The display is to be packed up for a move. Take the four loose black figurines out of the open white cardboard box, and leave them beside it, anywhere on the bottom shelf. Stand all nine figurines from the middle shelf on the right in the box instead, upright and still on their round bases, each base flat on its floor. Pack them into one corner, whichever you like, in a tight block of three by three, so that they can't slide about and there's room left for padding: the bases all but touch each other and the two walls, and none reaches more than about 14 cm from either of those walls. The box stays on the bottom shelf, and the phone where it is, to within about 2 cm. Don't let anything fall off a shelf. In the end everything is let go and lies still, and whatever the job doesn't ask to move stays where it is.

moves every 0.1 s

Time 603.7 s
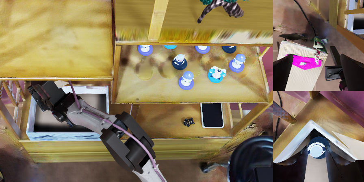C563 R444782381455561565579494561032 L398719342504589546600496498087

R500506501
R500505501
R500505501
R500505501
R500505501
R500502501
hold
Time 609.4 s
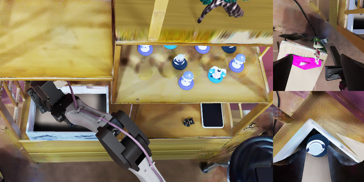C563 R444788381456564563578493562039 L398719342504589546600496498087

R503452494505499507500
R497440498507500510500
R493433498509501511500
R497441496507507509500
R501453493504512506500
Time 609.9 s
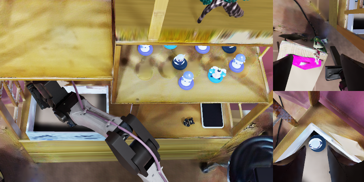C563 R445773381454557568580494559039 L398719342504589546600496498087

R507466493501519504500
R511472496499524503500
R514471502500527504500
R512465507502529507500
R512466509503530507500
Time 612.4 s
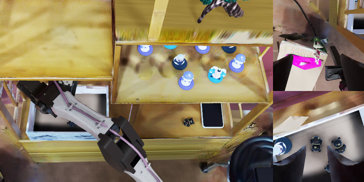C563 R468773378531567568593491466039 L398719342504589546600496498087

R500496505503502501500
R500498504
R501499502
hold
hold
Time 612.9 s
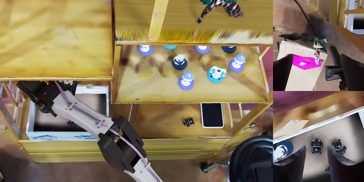C563 R468772380532566568593492464039 L398719342504589546600496498087

hold
hold
hold
hold
R503505497498500499509
R505509496497500497509
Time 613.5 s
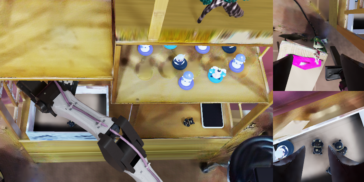C563 R468772380532565569593493464045 L398719342504589546600496498087

R505515497498500498506
R504520497
R504528498498500498500
R503528498
R504529498498500498500
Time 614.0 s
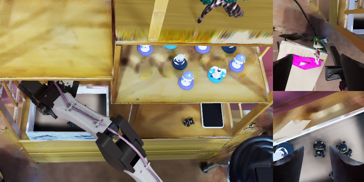C563 R467777381531565569593495464047 L398719342504589546600496498087

R505528497497500497500
R505524497497500497500
R505521497498500498500
R505520497
R505519496497499498500
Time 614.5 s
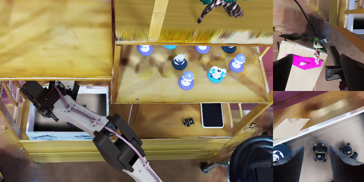C563 R467783381531565570593496463047 L398719342504589546600496498087

R505518497498499498500
R505518497497499497500
R506516495497499496500
R505513495497499497500
R505510495497499497500
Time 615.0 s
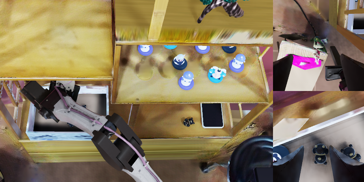C563 R467786381531565570593496463047 L398719342504589546600496498087

R504510495497499497500
R504510496497499497500
R504509496497499497500
R504508496497499498500
R503506496
R502504497
R501502498
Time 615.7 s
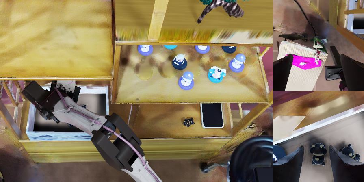C563 R468787381531566569593494464047 L398719342504589546600496498087

hold
hold
hold
hold
hold
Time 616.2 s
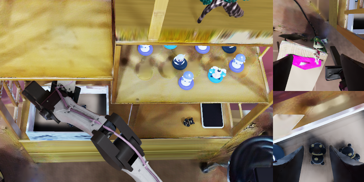C563 R468788380531566568593493464047 L398719342504589546600496498087

R500499500501500500464
R500499500501500500464
R499498501501500500479
R499497501501500500483
R499497501501500500483
R499497501501500500483
R499497501
R499497501
R500485500502500502490
R501473499504500504490
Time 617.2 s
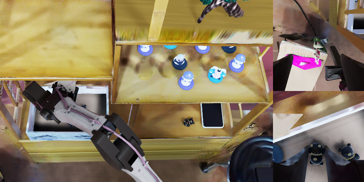C563 R469789380532566568593492464030 L398719342504589546600496498087

R505466493504499504490
R508458489504498504490
R511454483505494504490
R513454477506490504490
R513461473504488502490
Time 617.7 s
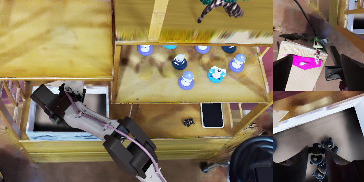C563 R476779374527565571595495468030 L398719342504589546600496498087

R510462469504483501490
R508463466505478501490
R506463466505474500490
R502463468506472499490
R504468467506472499490
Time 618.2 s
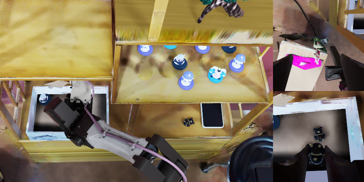C563 R481767364506558581600498493030 L398719342504589546600496498087

R509474463505473498490
R513477460505473498490
R513478460506474499490
R515484460507475500490
R516489461507476500490
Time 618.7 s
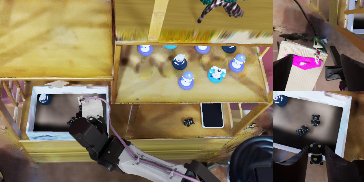C563 R490760350483550585597496522030 L398719342504589546600496498087

R518499463506478500490
R518505465506480501490
R522509470507484503490
R525509475509487505490
R529507484508492506490
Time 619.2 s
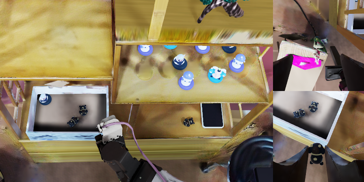C563 R502763339466540585592496538030 L398719342504589546600496498087

R532506490506496505490
R534506498503500503490
R534506501501501502490
R534509502499501501490
R533512501497501500490
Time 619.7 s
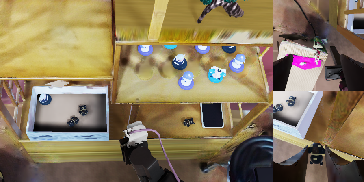C563 R520766341474536589595496530030 L398719342504589546600496498087

R531513502495501500490
R529514502494500499490
R527515502493499499490
R526516502492499500490
R526517502492498500490
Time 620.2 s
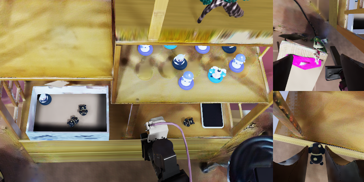C563 R539772345487544589598494517030 L398719342504589546600496498087

R523516504492496501490
R521518504491494501490
R519515509492490502490
R518506517496487503490
R509497519500485503490
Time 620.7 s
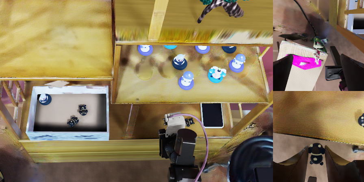C563 R555783347492560580599496513030 L398719342504589546600496498087

R507487527505482503490
R509484533507481503490
R511484538508479502490
R508485536509477502490
R503484532509478502490
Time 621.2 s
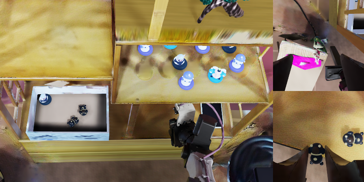C563 R562785357479561576596498528030 L398719342504589546600496498087

R499487528510480502490
R496490524509483502490
R496494520507486502490
R497493519507488502490
R497489516507491502490
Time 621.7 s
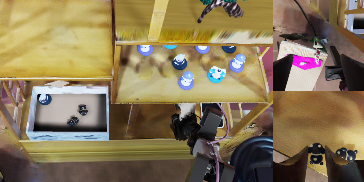C563 R563787363468560573591497542030 L398719342504589546600496498087

R497490514507493502490
R496491514507495502490
R497494515506496503490
R496495514505496503490
R496495512505496503490
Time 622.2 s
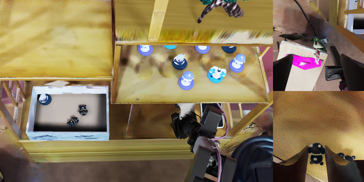C563 R563788365467558574590496544030 L398719342504589546600496498087

R495491512505496503490
R495492509504496503490
R495492508504496503490
R495492507504497503490
R495492507503497503490
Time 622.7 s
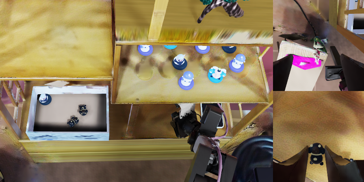C563 R563788366466557575589495544030 L398719342504589546600496498087

R495492506503497503490
R496492506503497503490
R496493504502498502490
R497495503
R499498501
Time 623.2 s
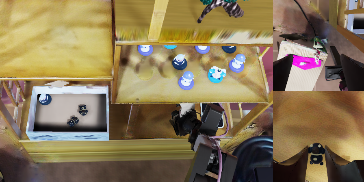C563 R562786368463554575588496547030 L398719342504589546600496498087

hold
hold
hold
R501499500500500500517
R501499500500500500517
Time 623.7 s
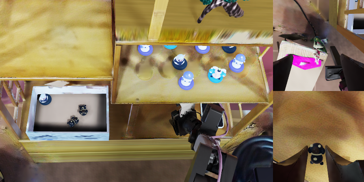C563 R562786368463554575588496547039 L398719342504589546600496498087

R500499500500500500513
hold
hold
hold
R500491498503500499500
R499482496507500497500
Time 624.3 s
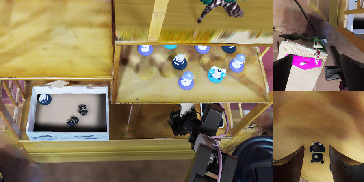C563 R562785368463553576588495547046 L398719342504589546600496498087

R499478492508501497500
R499482486507502497500
R501490475504505499500
R503492466503508500500
R506490463502511501500
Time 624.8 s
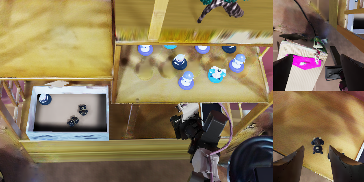C563 R563776363468546583589486543046 L398719342504589546600496498087

R507487464502512502500
R511479468504513501500
R514471472507514499500
R513467470504514500500
R511468466499514503500
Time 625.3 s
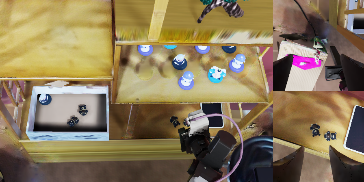C563 R569763348484542589596485524046 L398719342504589546600496498087

R510461473496512504500
R510450482498509502500
R508446489498507502500
R507446493498506501500
R508442500498505499500
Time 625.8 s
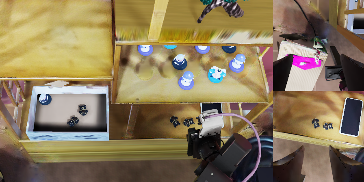C563 R571742339492547588599491514046 L398719342504589546600496498087

R511443504497505500500
R513446508495506500500
R514446511495507499500
R512449516495507499500
R512451519495508499500
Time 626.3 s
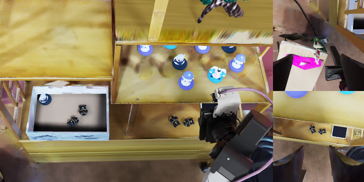C563 R573717343495551586599492510046 L398719342504589546600496498087

R511464519494509501500
R510475518493510501500
R512489517491515503500
R515494517491519502500
R517500518492520502500
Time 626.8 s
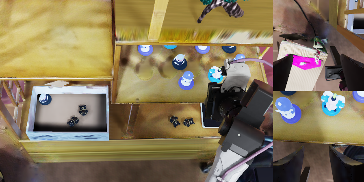C563 R575707351501557582600494502046 L398719342504589546600496498087

R516505518493519501500
R514505515495515500500
R512503514497513499500
R511502513499511499500
R509502512500509499500
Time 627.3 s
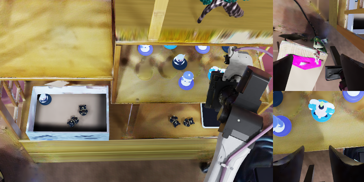C563 R579709357513562577599496487046 L398719342504589546600496498087

R508503511500508499500
R507504510499507499500
R507506511499507499500
R507506511499506499500
R506505508499505499500
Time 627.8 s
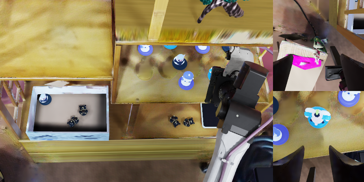C563 R580709360517562577598496482046 L398719342504589546600496498087

R505505505499504499500
R504504504499504499500
R503504504499503499500
R503504504499503499500
R504504504
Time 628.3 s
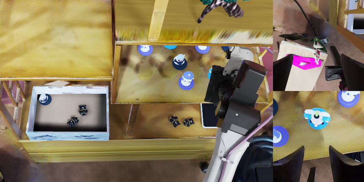C563 R580709361518562576598495481046 L398719342504589546600496498087

R503504503
R502504501
R501503500
R501503500
R500503500
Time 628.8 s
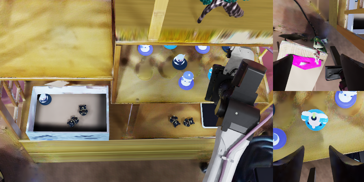C563 R581709361520562576598495479046 L398719342504589546600496498087

R499503500
R500503500
R500502500
hold
hold
hold
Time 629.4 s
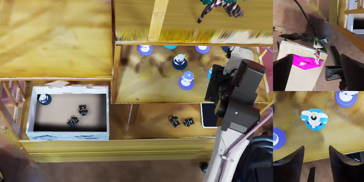C563 R581710361520563575598495479046 L398719342504589546600496498087

R497501504500499500524
R494502507499498500524
R497503516499503500514
R502501522500509500500
R506497522501513500500
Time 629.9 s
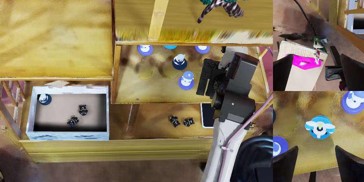C563 R579714367520565573597495478069 L398719342504589546600496498087

R507492518502514499500
R508488514504511499500
R508488512504508499500
R507488510503505499500
R505488510503504499500
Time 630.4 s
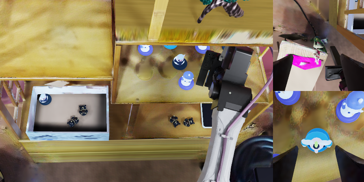C563 R581714372528565571595494468069 L398719342504589546600496498087

R504488510503502499500
R503488510504502499500
R503488510504501499500
R502489507503501499500
R501489505503500499500
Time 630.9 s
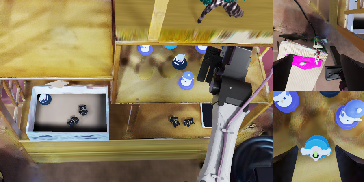C563 R582714375529565570594494467069 L398719342504589546600496498087

R501488503503500499500
R501489502503500499500
R501488502503500499500
R501488502503500499500
R500490502
R500495500
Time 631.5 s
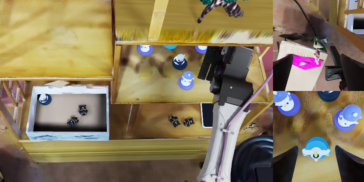C563 R582712375529563572594495466069 L398719342504589546600496498087

hold
hold
hold
R500499500500500500460
R500499500500500500460
R500500500500500500475
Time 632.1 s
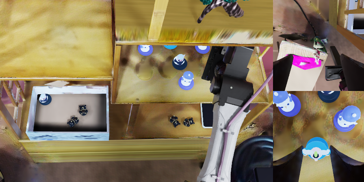C563 R582711376529562572594495466049 L398719342504589546600496498087

R500501500500500500480
R500501500500500500480
R500501499500500500480
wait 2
R500495502501500500490
R501489504503500499490
R498489495501500500490
R495491485
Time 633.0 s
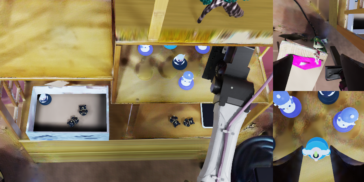C563 R582710375529562572594495466049 L398719342504589546600496498087

R490491473500499500490
R486486463503498499490
R480484457505494499490
R477486457504491499490
R473494461502488499490
